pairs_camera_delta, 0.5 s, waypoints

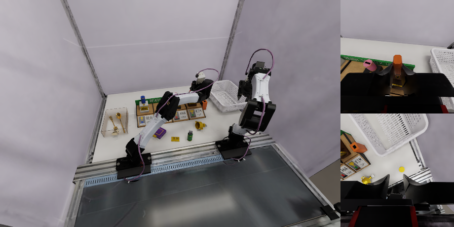R 464 -95 882, 16 24 96, 96 19 -21, 44. L 170 -199 1058, -35 -58 74, 94 -24 25, 20. Camera 756, 0 -74 -68

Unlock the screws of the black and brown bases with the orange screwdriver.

R: position x=+0 y=+0 z=+0 grip=+1 | L: position x=-5 y=+2 z=-6 rotation rx=+0.5 ry=-1.8 rz=-1.5 grip=-20
